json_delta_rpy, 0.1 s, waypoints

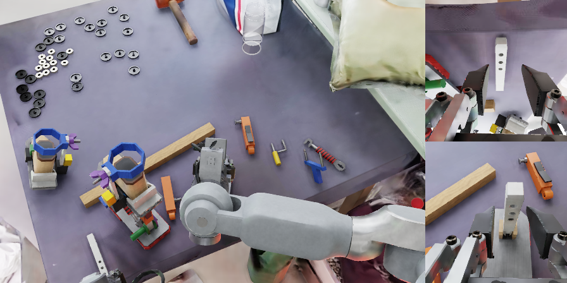R 606 -189 118, 66 -39 -64, -51 -86 0, 34. L 457 155 59, 50 4 -87, -5 100 2, 36. Camera 107 52 1030, 50 -23 -84, -42 -91 0

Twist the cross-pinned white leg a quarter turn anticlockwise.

{"right": {"position": {"x": 5.7, "y": -4.6, "z": -7.7}, "rotation": {"roll": 0.2, "pitch": 0.2, "yaw": -0.2}}, "left": {"position": {"x": 0.0, "y": 0.1, "z": 0.5}, "rotation": {"roll": -0.1, "pitch": 0.0, "yaw": 0.0}, "grip": 0.35}}
